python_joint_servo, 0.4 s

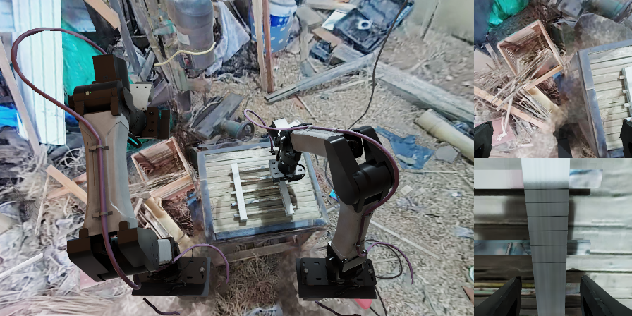R joints 23 108 63 -44 -1 13, 291 -102 28, -1 2 -100, 18 -98 -2, 41. L joints 12 75 91 -79 6 11, 279 270 315, 46 -1 -89, -1 -100 0, 90. Camera -152 38 869, 53 1 -85, 1 -100 -1
right.servo_j([0.404, 1.887, 1.094, -0.775, -0.022, 0.223])
right.gripper.move(0.041)
left.servo_j([0.212, 1.310, 1.585, -1.374, 0.104, 0.190])
left.gripper.move(0.090)

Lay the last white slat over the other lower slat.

right.servo_j([0.400, 1.831, 1.156, -0.893, -0.022, 0.215])
